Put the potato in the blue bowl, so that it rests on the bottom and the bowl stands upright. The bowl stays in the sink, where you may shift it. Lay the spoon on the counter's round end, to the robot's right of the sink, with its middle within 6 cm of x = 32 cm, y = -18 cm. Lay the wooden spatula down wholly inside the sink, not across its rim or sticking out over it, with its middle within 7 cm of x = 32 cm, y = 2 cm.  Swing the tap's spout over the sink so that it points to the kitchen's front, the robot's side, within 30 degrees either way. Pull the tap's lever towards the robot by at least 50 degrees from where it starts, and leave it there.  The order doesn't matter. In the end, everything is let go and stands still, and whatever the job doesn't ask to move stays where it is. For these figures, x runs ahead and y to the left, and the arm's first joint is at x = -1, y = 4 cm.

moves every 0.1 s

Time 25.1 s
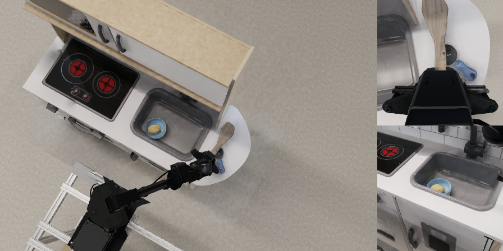C579 R519786287527590536421499561018

R485500473501495499490
R486501479501486499490
R491503488500484500490
R494503497500484500490
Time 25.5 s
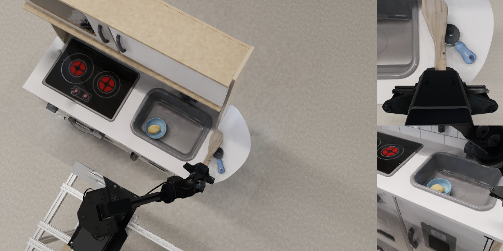C579 R514787280522589541411501545018

R495503505501482500490
R494504508500481501490
R494504513500482500490
R493505516500481500490
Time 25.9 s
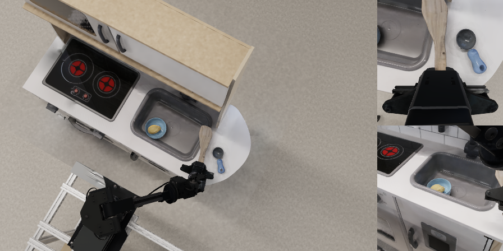C579 R511788282511589544402501521018

R491504520501480501490
R491504524501480500490
R490505526500479500490
R488505527500479501490
